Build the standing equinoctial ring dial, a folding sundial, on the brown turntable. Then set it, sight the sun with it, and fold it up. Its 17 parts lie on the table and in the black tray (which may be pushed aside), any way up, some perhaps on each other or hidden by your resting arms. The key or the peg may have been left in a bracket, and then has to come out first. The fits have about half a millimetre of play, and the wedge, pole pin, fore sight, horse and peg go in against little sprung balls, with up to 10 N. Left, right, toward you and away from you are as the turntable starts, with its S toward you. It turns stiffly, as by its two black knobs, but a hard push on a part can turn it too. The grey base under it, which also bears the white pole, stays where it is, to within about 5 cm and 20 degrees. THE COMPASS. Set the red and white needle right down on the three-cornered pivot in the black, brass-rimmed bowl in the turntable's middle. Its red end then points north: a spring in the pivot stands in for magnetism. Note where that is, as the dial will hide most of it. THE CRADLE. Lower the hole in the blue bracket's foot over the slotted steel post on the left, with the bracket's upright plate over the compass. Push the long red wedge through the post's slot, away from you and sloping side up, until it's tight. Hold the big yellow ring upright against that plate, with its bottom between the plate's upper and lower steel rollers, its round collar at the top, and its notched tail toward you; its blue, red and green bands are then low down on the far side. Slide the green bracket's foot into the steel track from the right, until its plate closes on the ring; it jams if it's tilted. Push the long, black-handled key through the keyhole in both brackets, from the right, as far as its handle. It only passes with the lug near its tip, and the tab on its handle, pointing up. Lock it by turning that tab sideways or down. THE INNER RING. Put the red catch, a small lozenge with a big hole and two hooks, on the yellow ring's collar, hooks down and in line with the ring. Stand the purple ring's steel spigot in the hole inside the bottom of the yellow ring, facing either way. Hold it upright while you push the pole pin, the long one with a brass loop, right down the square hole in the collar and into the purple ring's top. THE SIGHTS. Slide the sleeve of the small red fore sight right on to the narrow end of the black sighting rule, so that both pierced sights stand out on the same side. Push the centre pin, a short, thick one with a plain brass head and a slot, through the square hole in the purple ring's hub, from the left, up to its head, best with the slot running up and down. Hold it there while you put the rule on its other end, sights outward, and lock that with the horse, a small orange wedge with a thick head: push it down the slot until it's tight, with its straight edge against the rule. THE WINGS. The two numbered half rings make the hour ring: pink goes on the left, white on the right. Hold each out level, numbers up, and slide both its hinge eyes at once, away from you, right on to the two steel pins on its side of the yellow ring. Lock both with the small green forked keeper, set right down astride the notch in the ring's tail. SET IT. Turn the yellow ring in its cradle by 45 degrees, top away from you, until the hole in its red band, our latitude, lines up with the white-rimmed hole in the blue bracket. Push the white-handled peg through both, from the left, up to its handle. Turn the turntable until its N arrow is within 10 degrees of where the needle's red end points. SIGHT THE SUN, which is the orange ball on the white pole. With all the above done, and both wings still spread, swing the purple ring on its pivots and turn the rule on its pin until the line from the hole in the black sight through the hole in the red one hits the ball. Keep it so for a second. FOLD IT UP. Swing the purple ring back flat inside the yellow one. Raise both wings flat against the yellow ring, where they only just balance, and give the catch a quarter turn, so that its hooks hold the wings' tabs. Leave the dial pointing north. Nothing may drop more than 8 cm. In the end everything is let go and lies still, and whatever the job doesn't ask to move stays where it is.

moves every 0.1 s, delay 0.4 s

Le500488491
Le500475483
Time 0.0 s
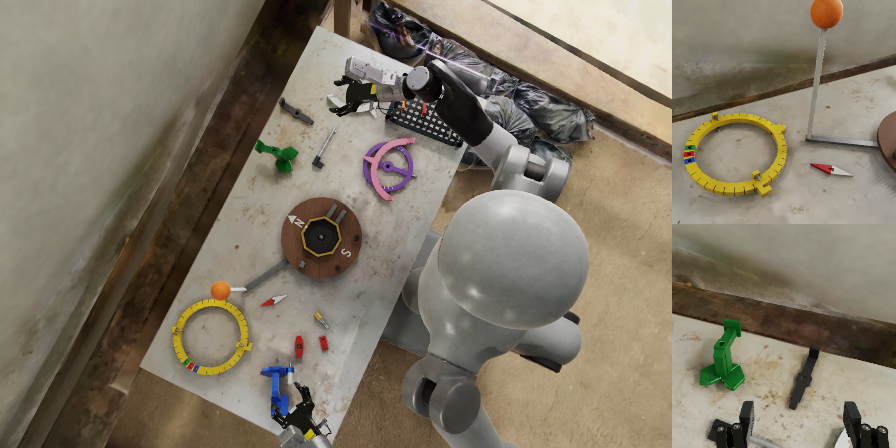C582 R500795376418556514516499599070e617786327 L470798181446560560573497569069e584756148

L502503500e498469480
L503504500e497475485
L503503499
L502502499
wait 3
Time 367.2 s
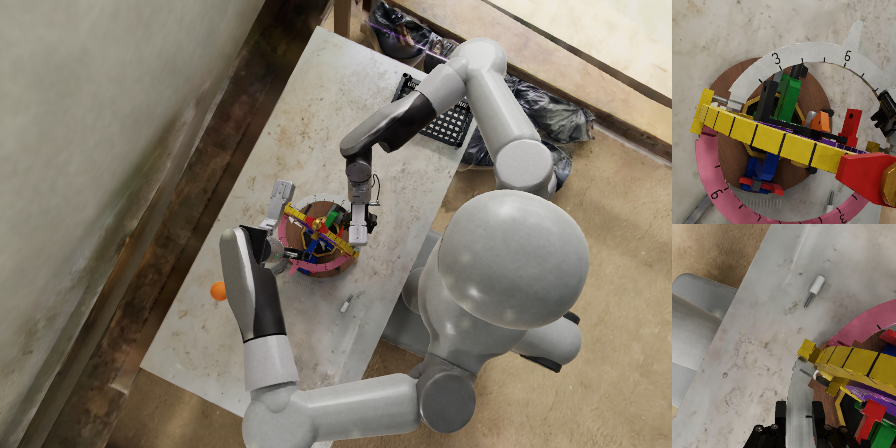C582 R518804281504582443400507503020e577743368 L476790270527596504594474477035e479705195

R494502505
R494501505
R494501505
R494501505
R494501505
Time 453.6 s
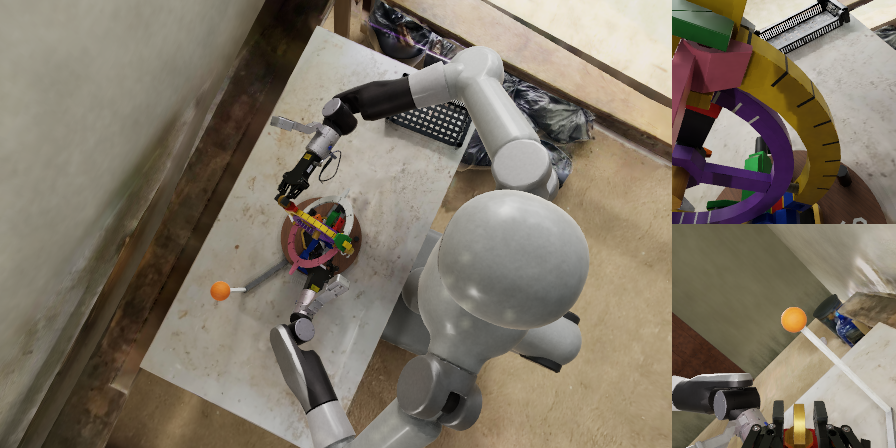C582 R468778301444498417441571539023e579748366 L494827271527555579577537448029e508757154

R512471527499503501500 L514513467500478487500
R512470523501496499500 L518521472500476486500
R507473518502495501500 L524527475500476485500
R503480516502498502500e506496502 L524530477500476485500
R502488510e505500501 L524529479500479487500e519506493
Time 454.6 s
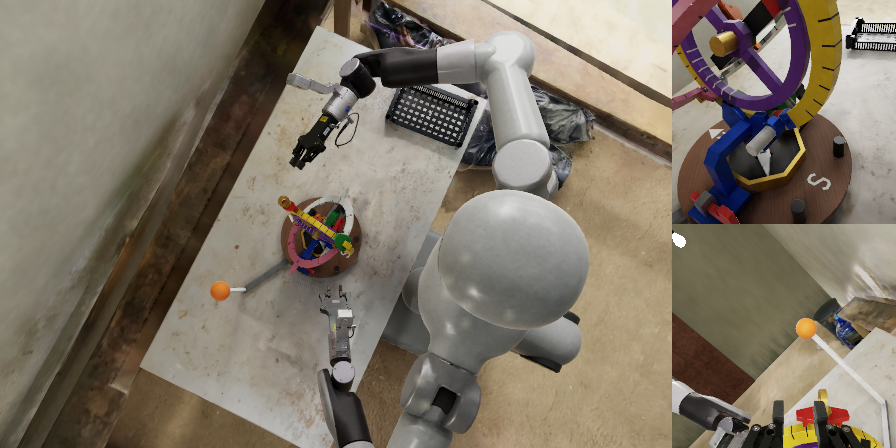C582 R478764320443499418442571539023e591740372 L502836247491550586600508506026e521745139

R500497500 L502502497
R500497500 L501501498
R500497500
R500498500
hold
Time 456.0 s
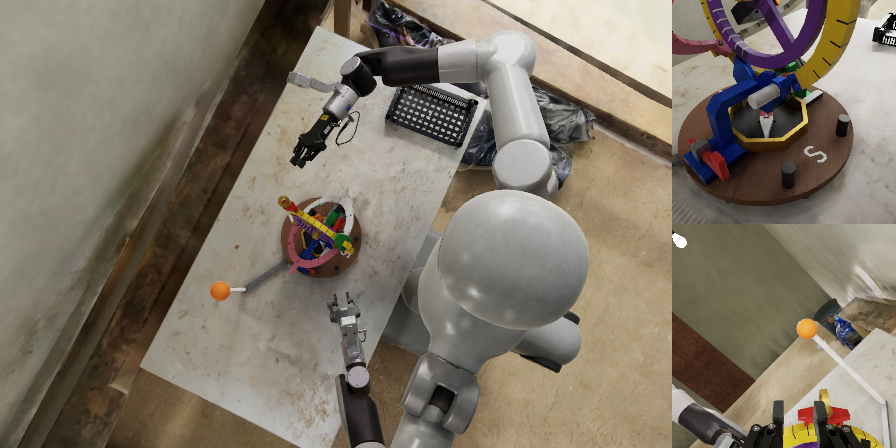C582 R478763320443498418442571539023e592740372 L505843243483552584598500520031e525749139

L495508520
L496507518
L498505513
L499503509
L500502505500500500464
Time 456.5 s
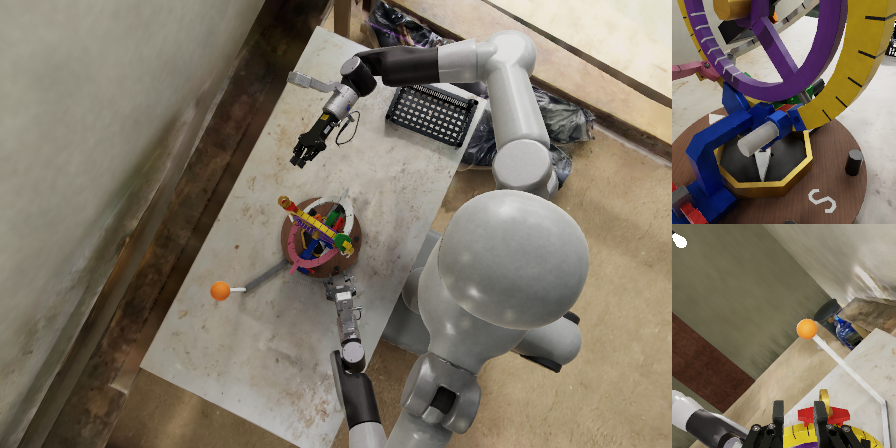C582 R478763320443498418442571539023e592740372 L503844259484550585598500519035e525759144

L500500502500500500464e505503501
L500499501500500500477
L500499501500500500486
L500499501500500500485
L500499501500500500485
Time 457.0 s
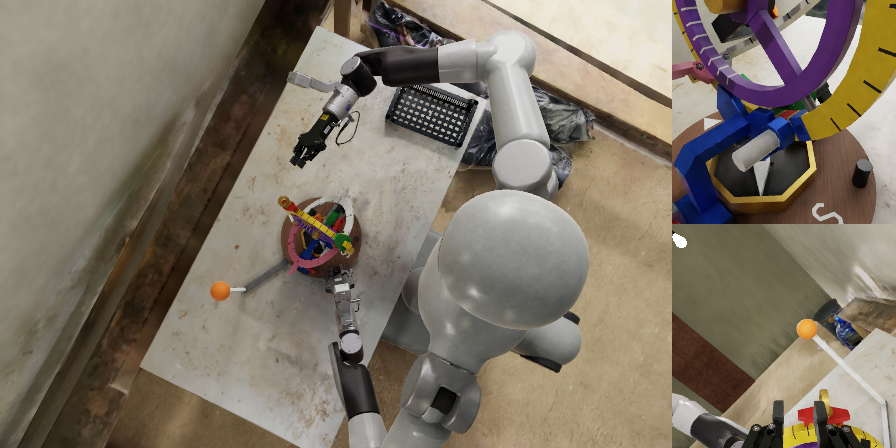C582 R478763320443498418442571539023e592740372 L502846263484550585598500519019e525763148

hold
hold
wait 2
L495500499500506500490
L491500497500512500490
L486500495500513501490
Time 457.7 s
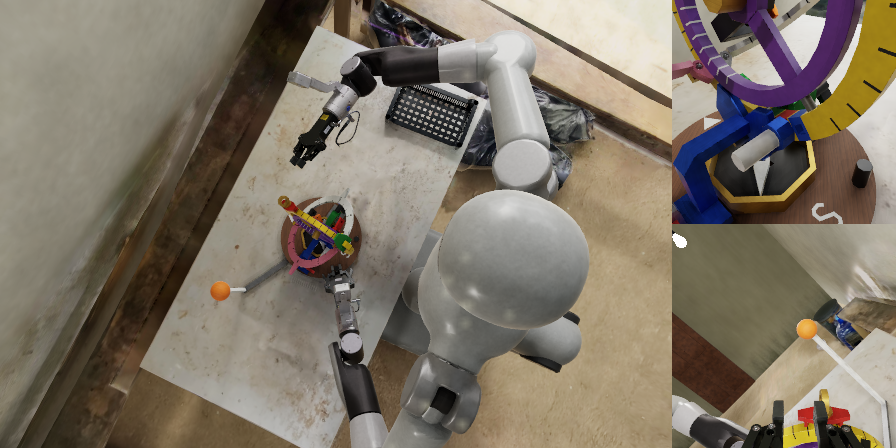C582 R478763320443498418442571539023e592740372 L502846263484551585598500519015e526763148

L482500494500513501490
L481500495500513501490
L481500496500513501490
L486500498500507501490
L487500499500507502490
L485500499500509501490
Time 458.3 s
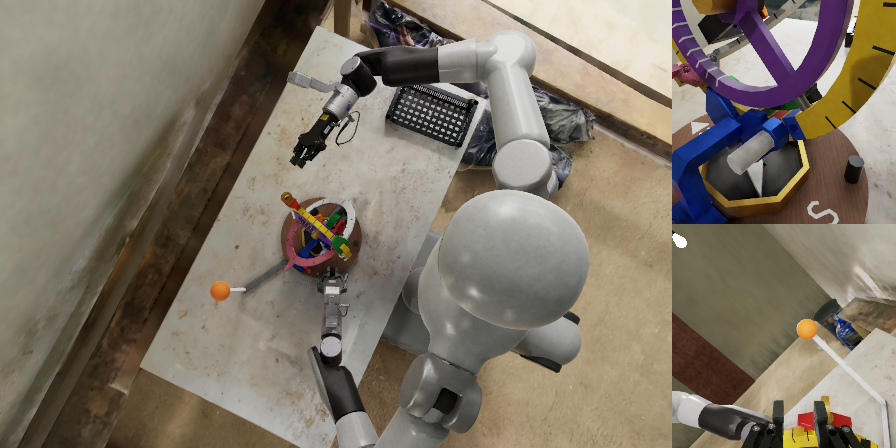C582 R478763320443498418442571539023e592740372 L499846262504550586600499496015e521763150

L486500499500507501490
L487500500500506501490
L486500500500508501490
L486500501500508501490
L489500501500504501490
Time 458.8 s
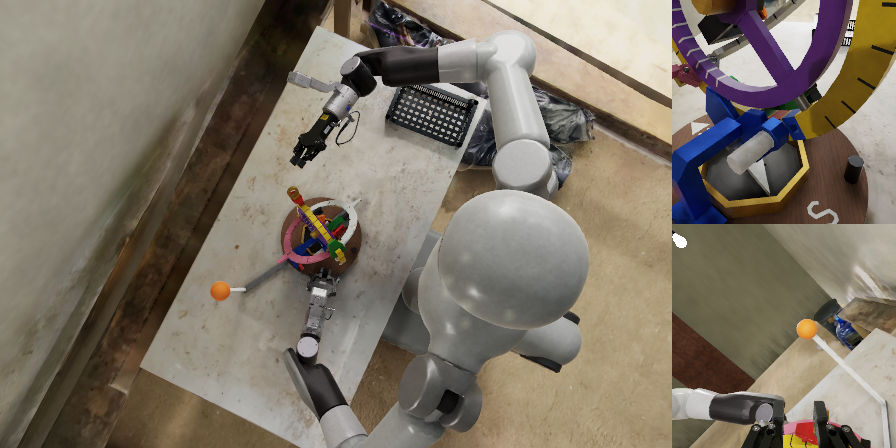C582 R478763320443498418442571539023e592740372 L494846261519550584598499478015e515764154

L490500501500504501490
L489500502500505501490
L489500502500505501490
L490500502500504501490
L490500502500504501490
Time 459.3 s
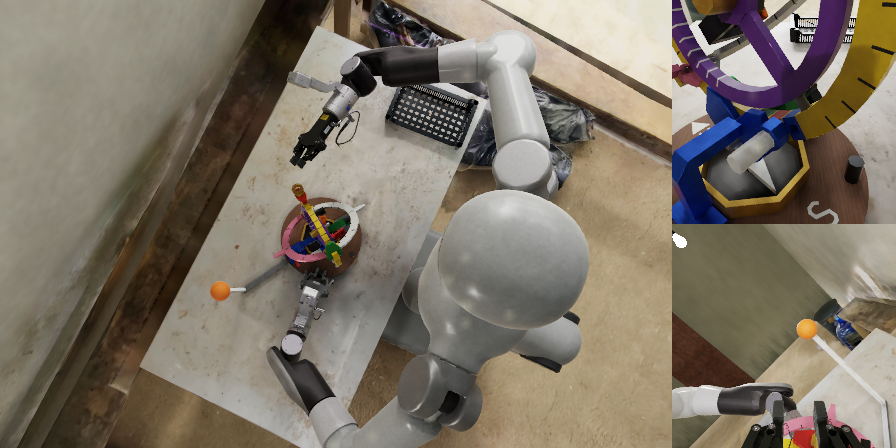C582 R478763320443498418442571539023e592740372 L491846261530550581594499466015e511765160

L492500502
L492500502500501501490e500504506
L492500502500502501490e498504508
L492500503500503501490
L492500503500503501490
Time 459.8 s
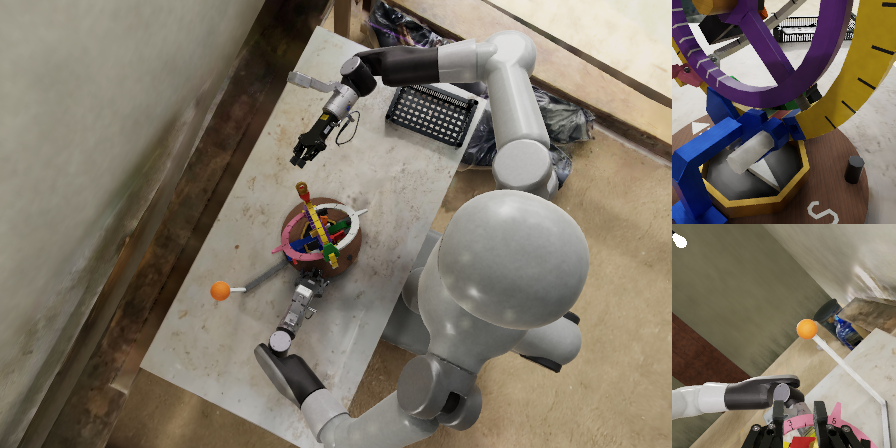C582 R478763320443498418442571539023e592740372 L488846261538550578590499457015e508767165

L492500503500503501490
L492500503500503500490
L493500503500502500490
L493500503501502501490
L493500503501503501490
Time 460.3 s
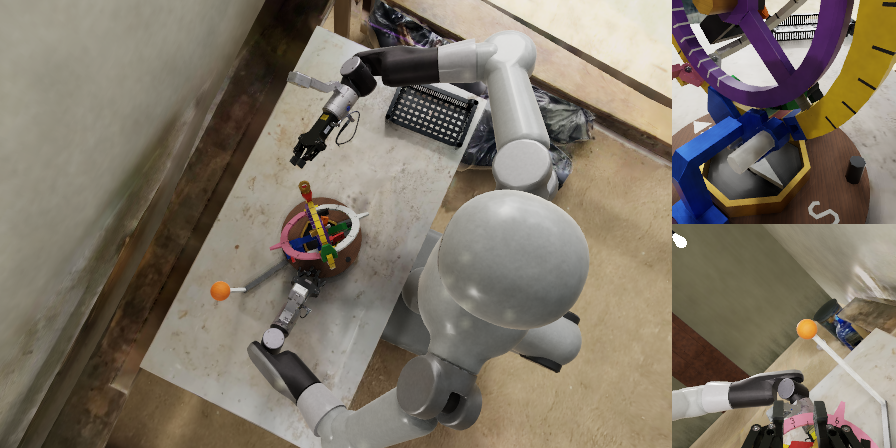C582 R478763320443498418442571539023e592740372 L486846261543550575587499451015e506768169

L493500503500504500490e488496513
L494499502e489494508
L496500502
L497500502
L497500502
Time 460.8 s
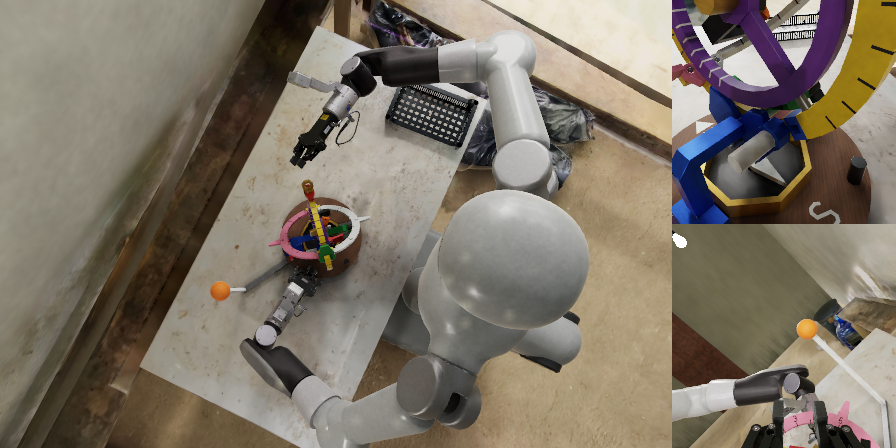C582 R478763320443498418442571539023e592740372 L484846262548550573584500445015e504768174

L497500502
L497500502
L498500502
L498500502
L497500501
L497500501
L498500502
L498500502
L497500501
L497500501
R505507501501500499477 L498500502500499501517
R510515501502501499477 L498500502500499501517
R522529504505503499488 L494495495500499500514
R531539506508505498500 L492492487
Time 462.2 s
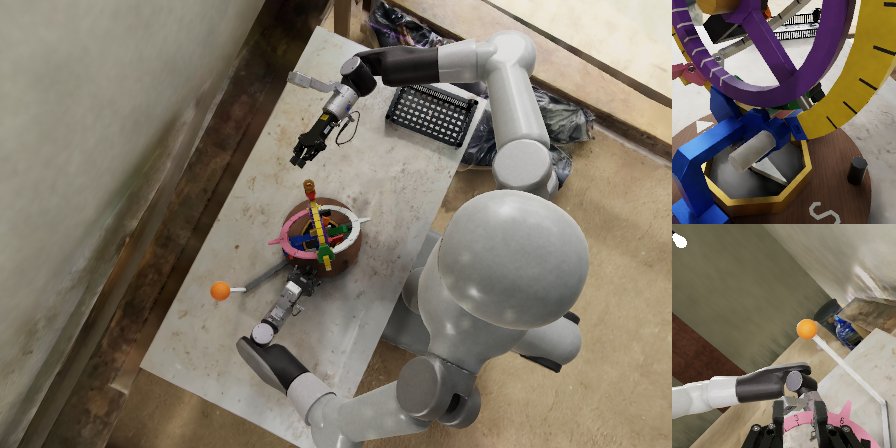C582 R478763320443498418442571539023e593740372 L484846262549550572583499444015e501767175

R535548503512508498500 L488491485
R535552496515509498500 L489490487e493488493
R527553481515506498500 L491493491e492488494
R518552470514504500500 L494497492
R508545463510502500500 L497499496
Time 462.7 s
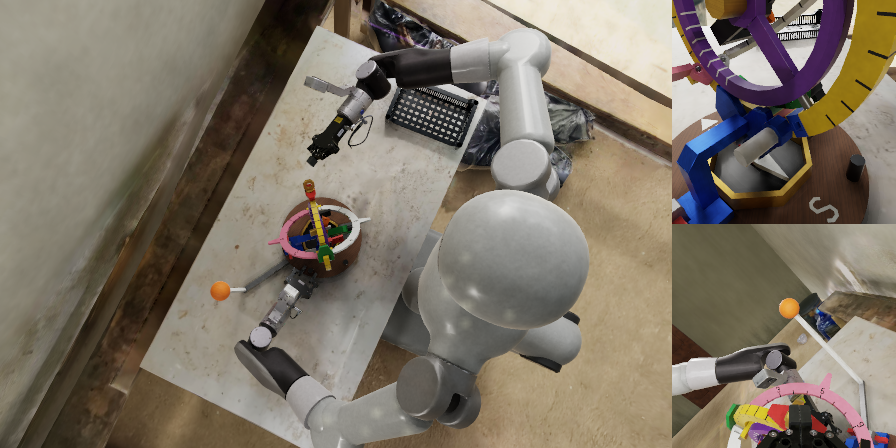C582 R487775322438507422444566550000e600739372 L482845259548550572583499445031e501766174

R501540461506500499500e491525494 L498500497
R496528467503500500500e490525493
R496522473501501500500
R497516481 Le495493499
R499513485 Le494492500
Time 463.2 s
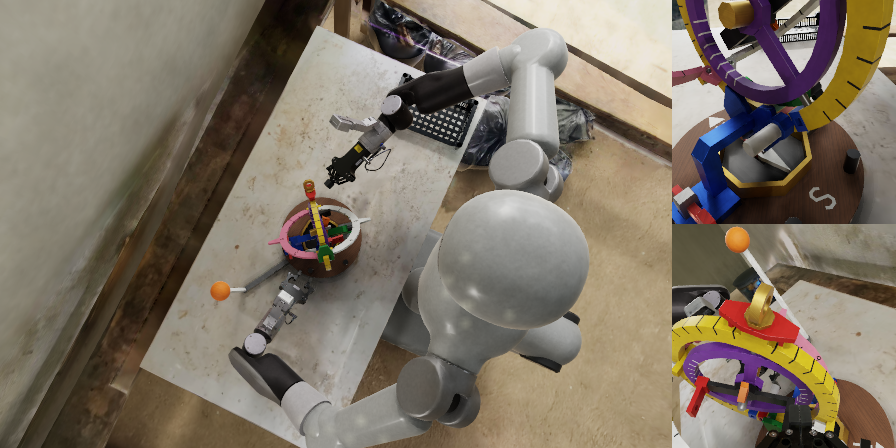C582 R495800312430526433451550571000e607740372 L479842256548550572583500445031e499762172

R501512490 L498501498
R502512491
R502511494
R501510495
R501506497
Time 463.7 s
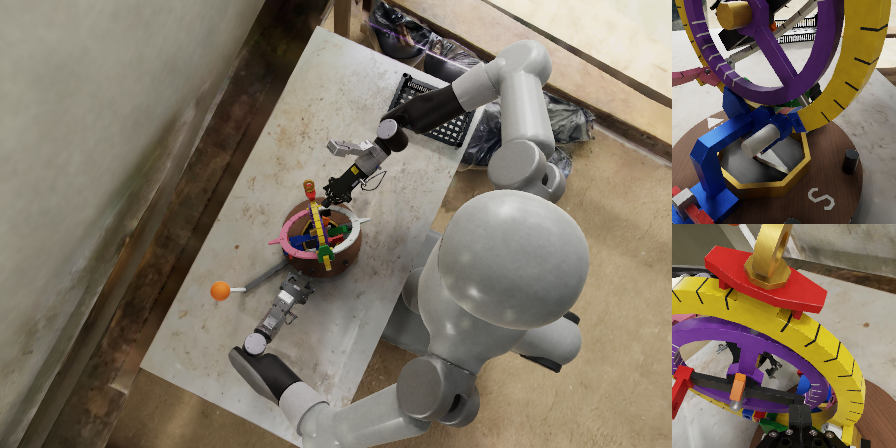C582 R493809302429527434451548573000e603748369 L479842256548550572583499445031e498761172

R501504498
R501502499
R501502498
R502502498
R502502498
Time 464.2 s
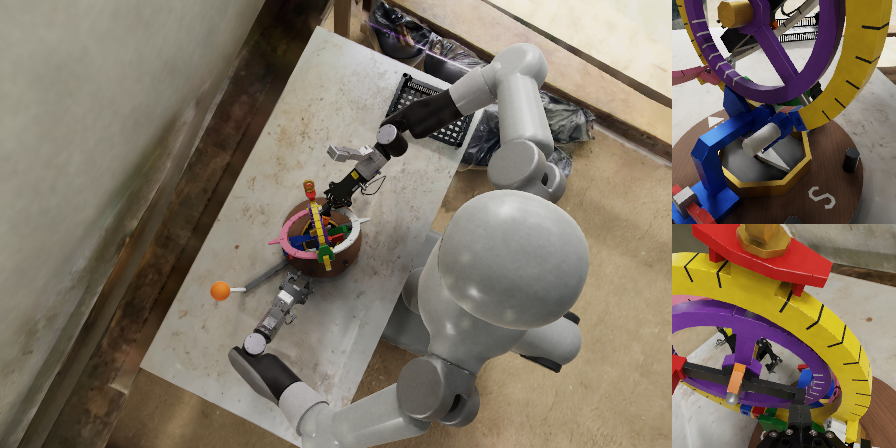C582 R493812300429527434451548572000e602750369 L479842256548550572583500445031e497761172

R502502498
R501502498
R501502498
R501501499
R501501499
R501501499
R501501499
R500496504502499501500
R499490509502499502500
R502484511507494509520
R506482509513490516520
R512479509516489520516
R519476507517488521500
R520478506517487520500
R518481504517487520500
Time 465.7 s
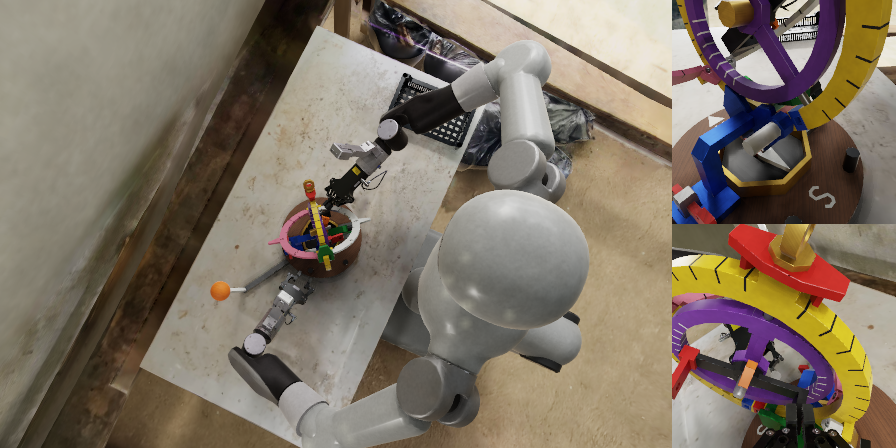C582 R495808302432526432442537572011e603747370 L479842256548550572583500445031e497761172

R512483504517487521500
R509485504517487521500
R506488504517487521500
R504490504517487521500e503501499
R500493504516487521500e499505499
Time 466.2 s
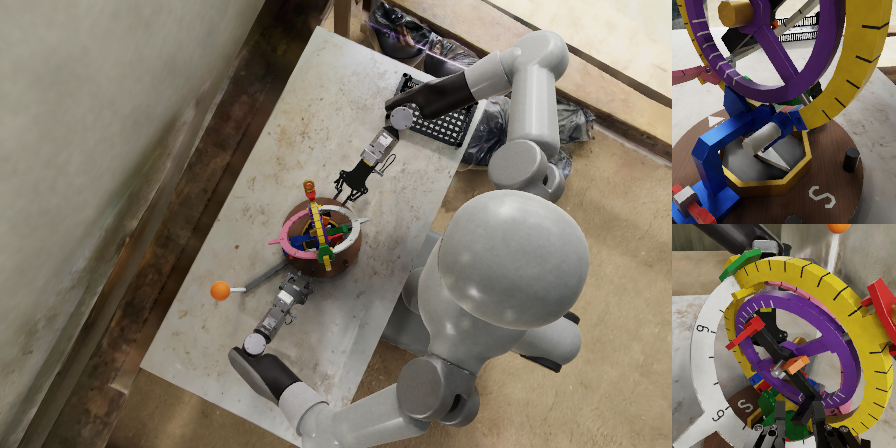C582 R505799304440524424420489559020e609740371 L479842256548550572583500445031e497761172

R499497503516487520500
R496498502516486521500
R494496502516486521500
R492498502516486521500
R490498502515485521500
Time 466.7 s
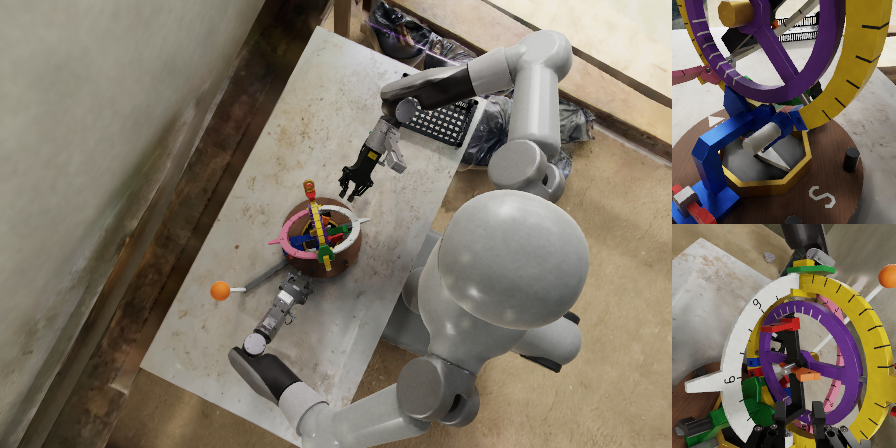C582 R509795305451529418422443526020e609739371 L479842256548550572583500445031e497761172

R488500502514486520500
R487500501514487520500
R488500501513487519500
R488501501512488518500
R487502501512489517500
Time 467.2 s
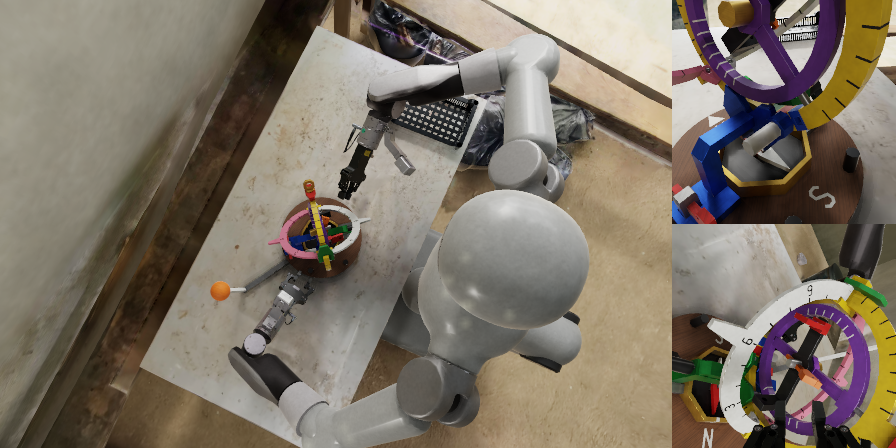C582 R507796306462538416448416485020e604742371 L479842256548550572583500445031e497761172

R488502500512489516500
R488501501511488517500
R488500501511488517500
R489499502511489517500
R489496503511489517500e491490504
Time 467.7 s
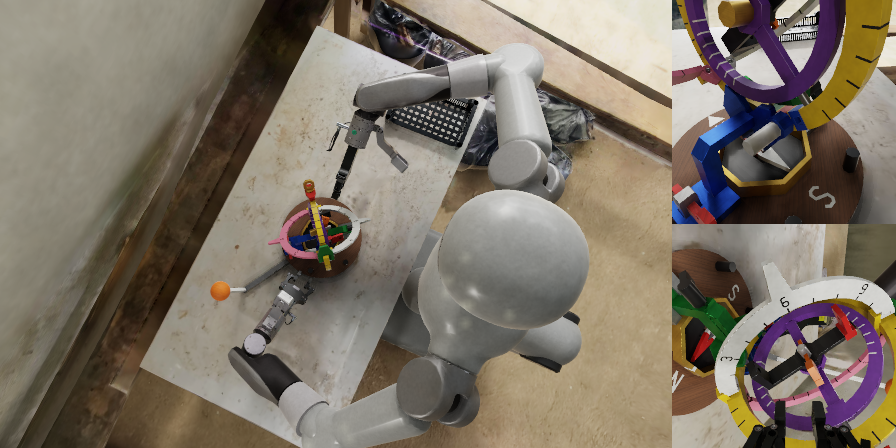C582 R502798307468548419486412454020e598747370 L479842256548550572583500445031e497761172

R492493502509492513500e493486506
R496493504507494509500
R498495503504496506500
R499497502503498503500
R500498501
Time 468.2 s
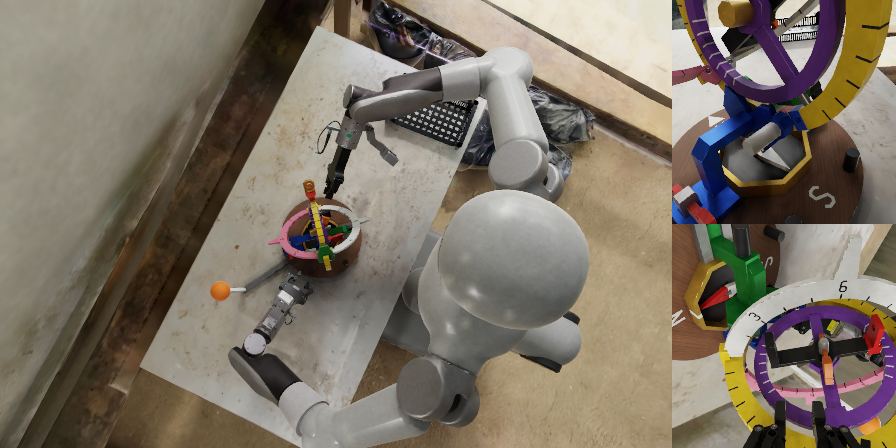C582 R497799308469555423522425437020e594749369 L479842256548550572583500445031e497761172

hold
hold
hold
hold
hold
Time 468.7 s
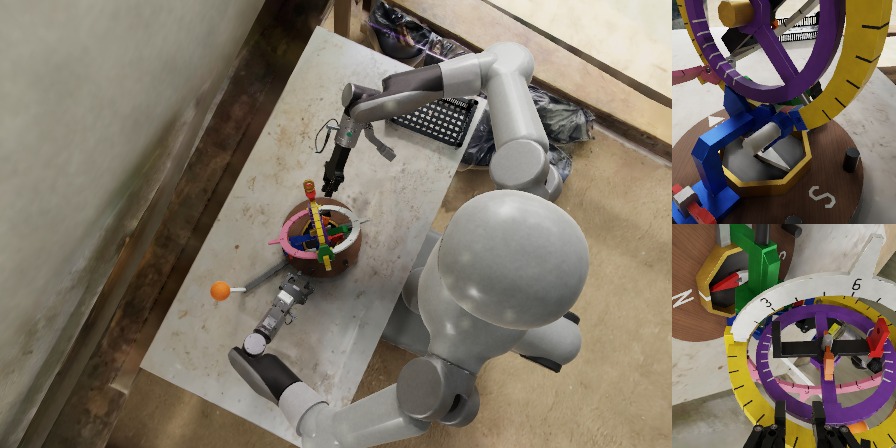C582 R496797309468558425531431434020e594746370 L479842256548550572583500445031e497761172

hold
R502507500
R504514500501501499500
R507527496
R509535492501501498500
R505532482500500499500
R497522476498499501500
R495515478
R495511484
R495509487
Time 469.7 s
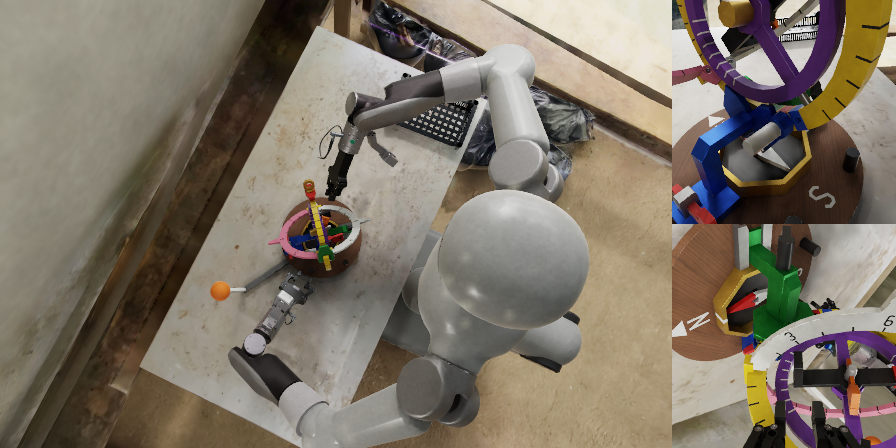C582 R498808307468560427529433432020e594749369 L479842256548550572583500445031e497761172

R496509488
R497507491
R498505494
R498503497499500501480
R499502498499500500480
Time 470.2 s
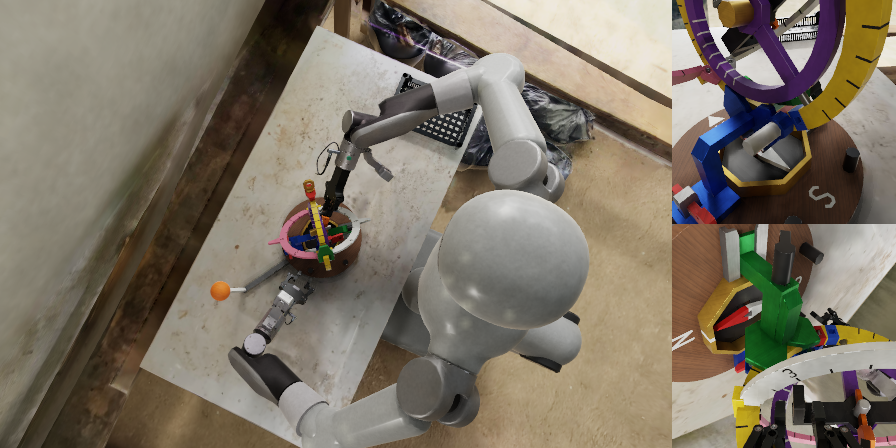C582 R496815299468559426531432433020e591754366 L479842256548550572583500445031e497761172

R500501499500500500490
R500501499500500500493
R500501499500500500493
R500501499500500500493
hold
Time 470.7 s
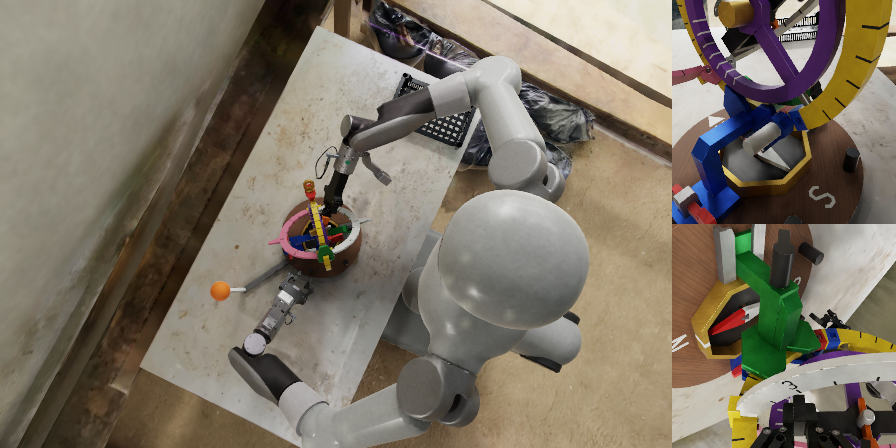C582 R495816297468558425531432434008e590755365 L479842256548550572583500445031e497761172

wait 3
R503500499501504495493
R507498499502509491493
R509497499502511490493
R510496498503512488493
R510495498503512488493
R510495498503512489493
R510495497503513488493
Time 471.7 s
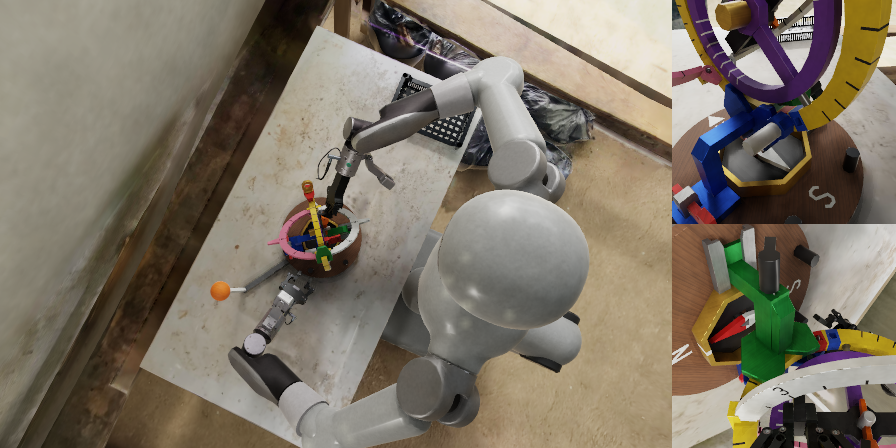C582 R497816297467562429519431430009e591755366 L479842256548550572583500445031e497761172

R509494497503512488493
R508494497503512488493
R507494496503512488493
R506493495504512488493
R505493495504512488493
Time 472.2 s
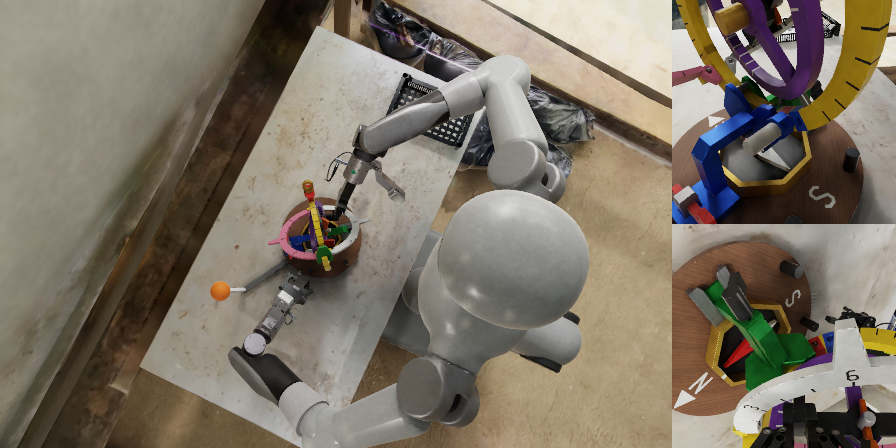C582 R502813295467573441485434426009e594755366 L479842256548550572583500445031e497761172

R505493495503512488493
R504493494503512488493
R503493494503512488493
R503493494503512488493e477492499
R502492493503512488493e474487500
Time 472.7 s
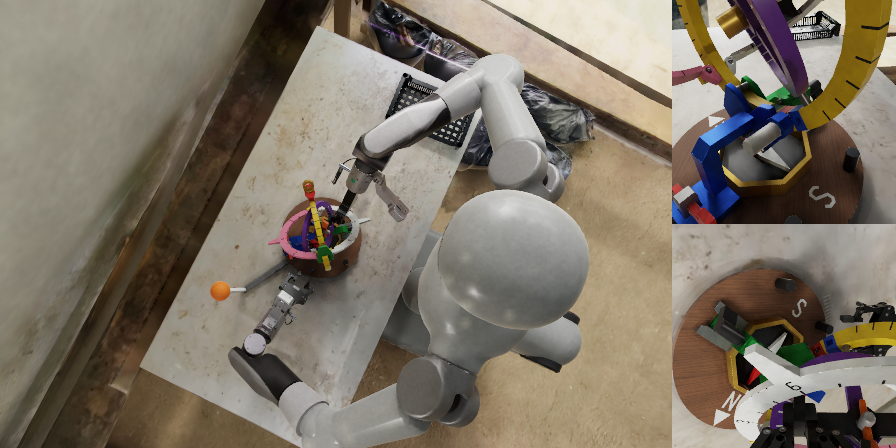C582 R505810292473584452454445430009e590753366 L479842256548550572583500445031e497761172

R502492494504511488493
R500493494504511489493
R499494494503510490493
R499496496501507493493e482483501
R499497497501504496493e487478504
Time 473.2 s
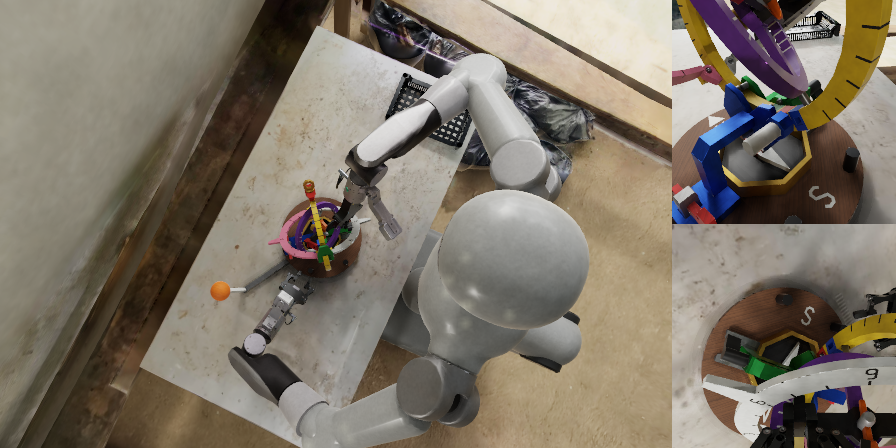C582 R507806289483591462428463442009e579751365 L479842256548550572583500445031e497761172

hold
hold
hold
hold
hold
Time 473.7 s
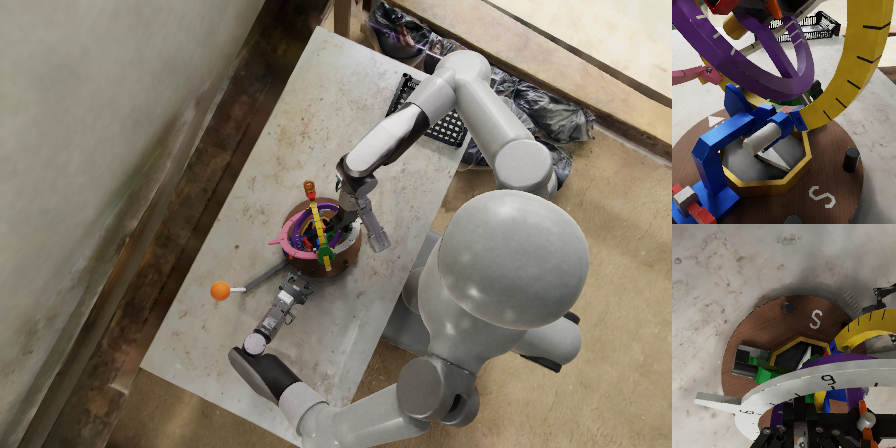C582 R508804286491594467416475451009e570747364 L479842256548550572583500445031e497761172

hold
hold
hold
hold
hold
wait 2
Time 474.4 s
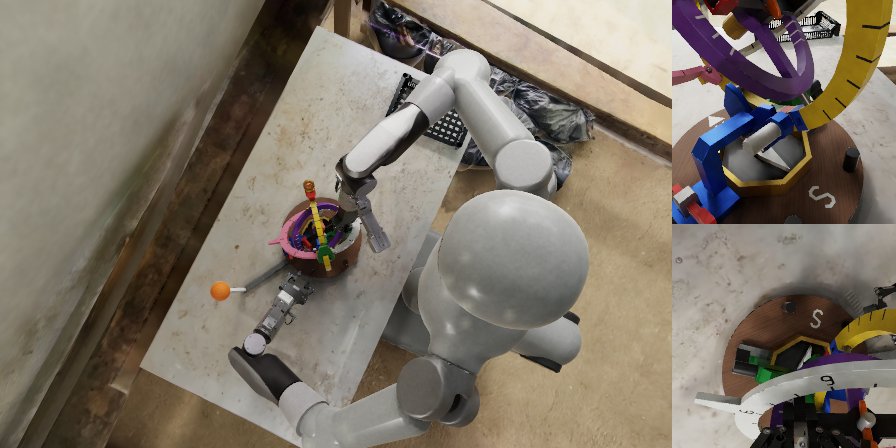C582 R508804286491594468416475451009e570746364 L479842256548550572583500445031e497761172

hold
hold
hold
hold
hold
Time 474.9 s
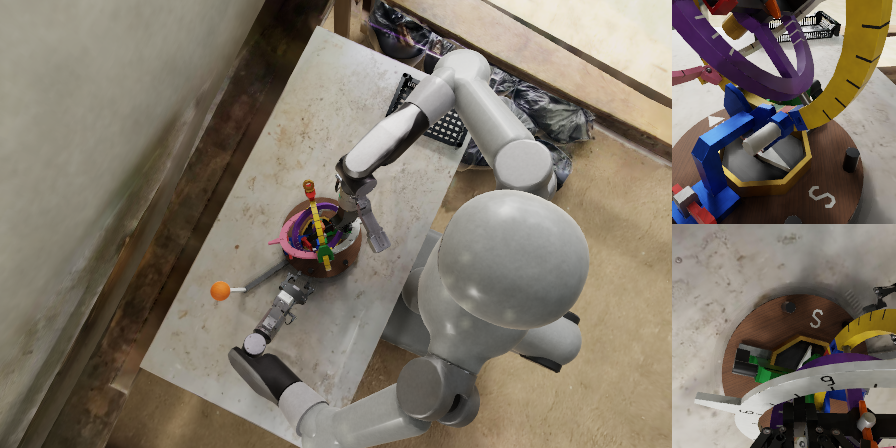C582 R508804286491594468416475451009e570746364 L479842256548550572583500445031e497761172

hold
hold
R500500500500500500517
R500500500500500500517
R500500500500500500514
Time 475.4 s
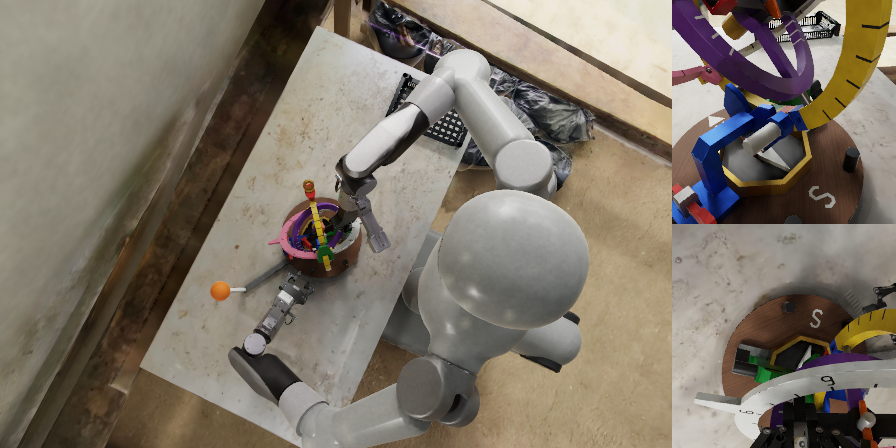C582 R508804286491594468416475451009e570746364 L479842256548550572583500445031e497761172

hold
hold
hold
hold
R501493503
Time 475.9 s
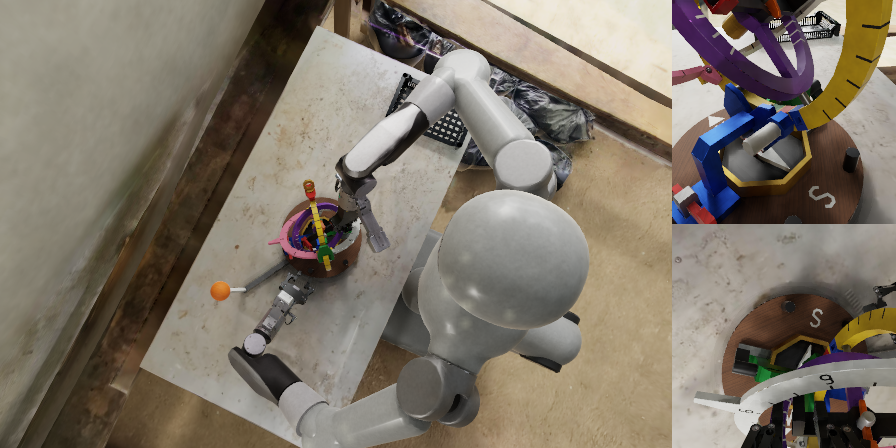C582 R507804287491594468416475451024e570746364 L479842256548550572583500445031e497761172

R501485505
R501481506
R501482506e501476509
R501487505e501473509
R499491507
R500496503
hold
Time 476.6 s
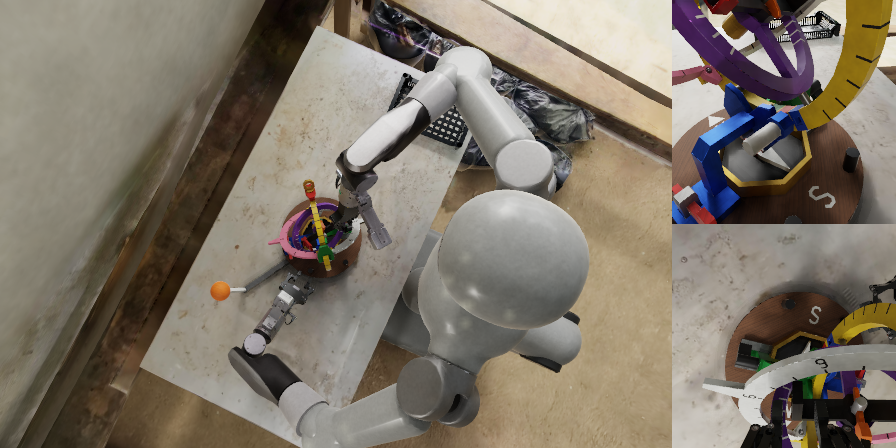C582 R508798288492594467416476451025e570744365 L479842256548550572583500445031e497761172

hold
hold
hold
hold
hold
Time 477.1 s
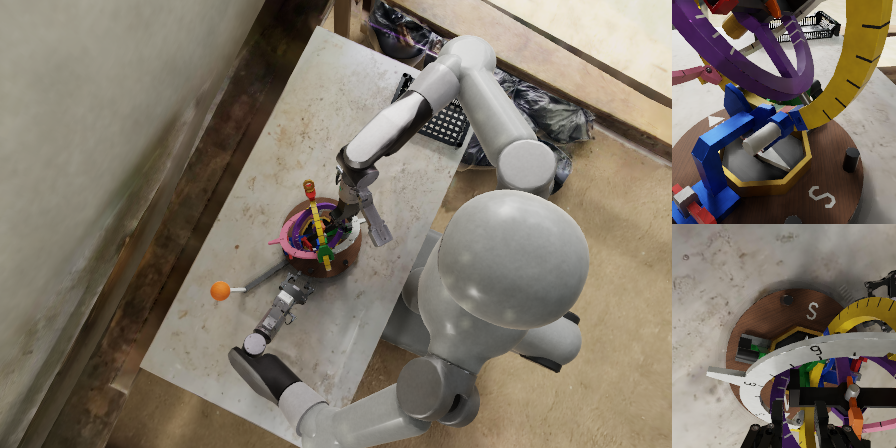C582 R508795289491594468416475451025e570738367 L479842256548550572583500445031e497761172

hold
hold
hold
hold
hold
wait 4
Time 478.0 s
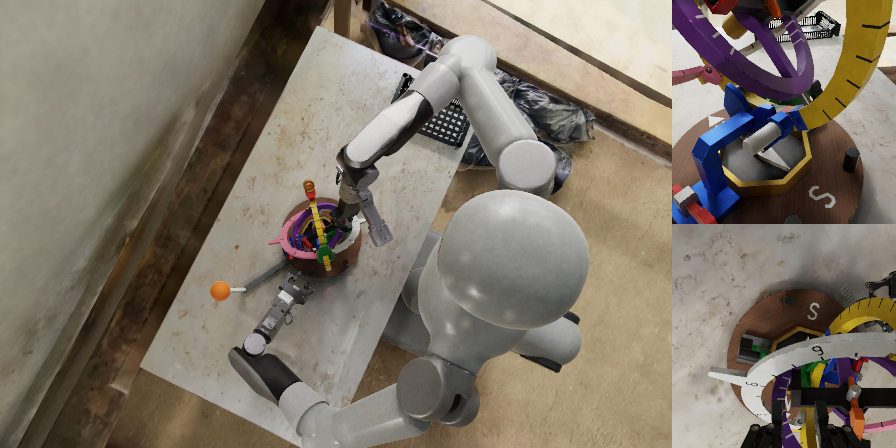C582 R508795290491594468416475451025e570737367 L479842256548550572583500445031e497761172

hold
hold
hold
R502500501498498504476
R503499502497496507476
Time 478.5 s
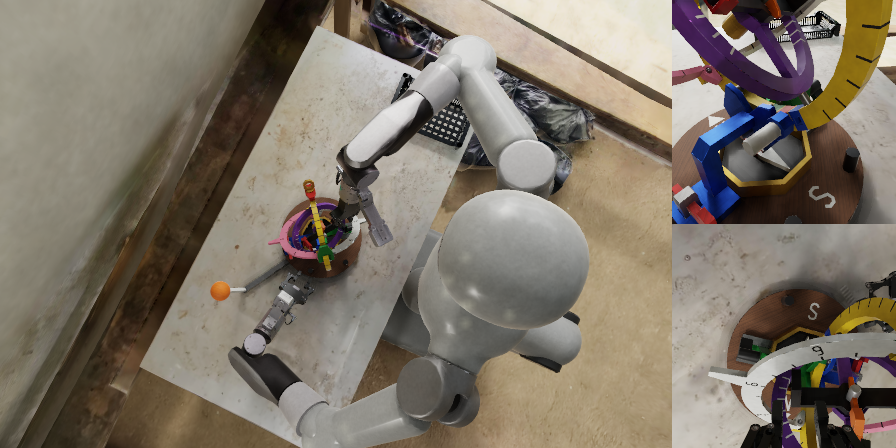C582 R508795290491594468416475451025e570737367 L479842256548550572583500445031e497761172

R505495504495493512487
R506490504493491518500e543487515
R507495506491490519500e551488514
R506499508491489519500
R502516507490493513500
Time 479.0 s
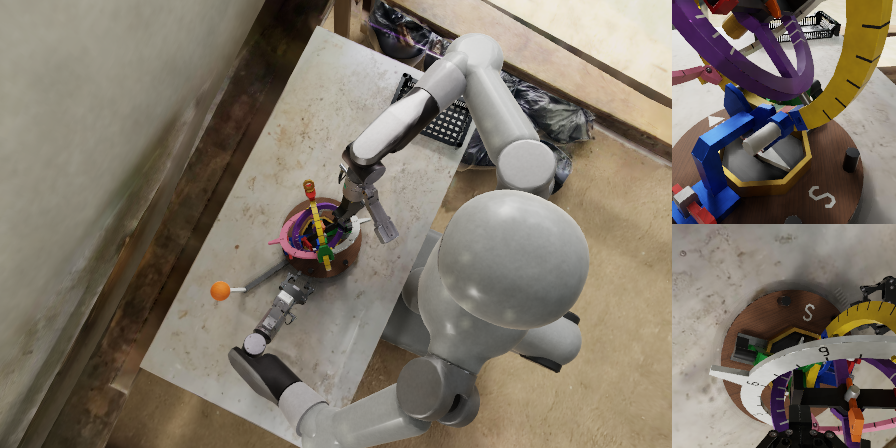C582 R509795290485592464421467448000e576737369 L479842256548550572583500445031e497761172

R497529506491495508500
R495530506493498504500
R495525505495499501500
R492521507497499503500
R489518510497500505500
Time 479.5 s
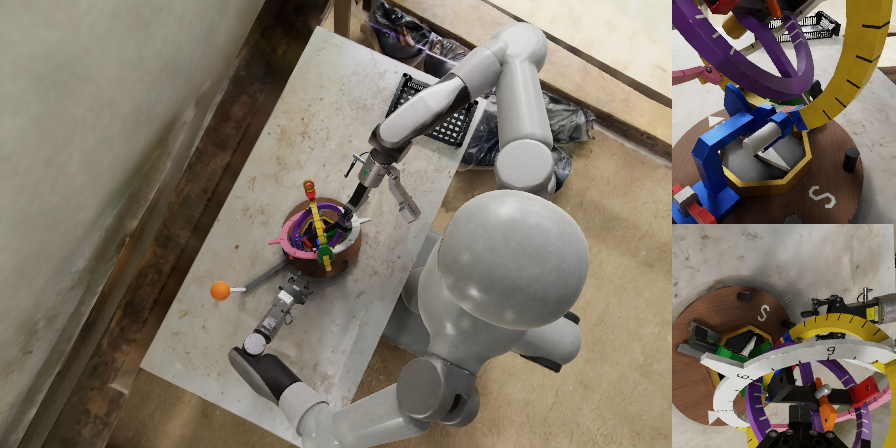C582 R509795291466576444448435444000e596735373 L479842256548550572583500445031e497761172

R490518512496499509500
R489518513495499513500
R488518512495499513500
R486517511495499513500
R484515507494499514500
